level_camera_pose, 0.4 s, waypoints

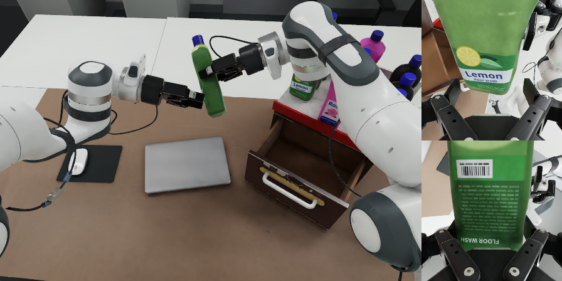R -25 534 614, -93 35 -15, -20 -78 -59, 84. L -25 563 553, 97 19 -15, 8 -84 -53, 88. Camera 924, -1 80 60, 100 1 0
R494633404407535485480422441084 L494641388597519485508416447088

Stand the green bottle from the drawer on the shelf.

R494634403407535486480422441062 L501641393597511480497417444088
